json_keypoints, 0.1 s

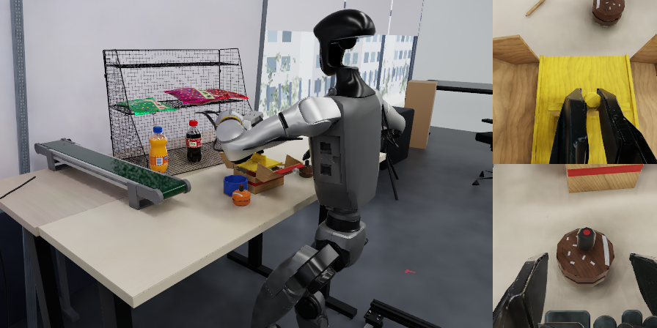R 179 -194 50, 23 83 -50, 96 -27 -1, 60. L 259 0 114, -12 -77 -63, -99 16 0, 10. Camera -401 902 443, 59 -75 -32, -78 -62 1
{"right": {"points": [151.9, -294.3, 110.2, 140.6, -183.6, 50.2, 217.9, -204.9, 49.7]}, "left": {"points": [273.5, 92.5, 188.9, 244.2, 2.5, 113.7, 273.5, -2.2, 113.8]}}

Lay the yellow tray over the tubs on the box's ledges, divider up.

{"right": {"points": [152.0, -294.2, 110.5, 140.5, -183.6, 50.1, 218.0, -204.9, 49.8]}, "left": {"points": [273.3, 92.3, 178.6, 248.8, 1.6, 103.3, 268.6, -1.6, 103.4]}}
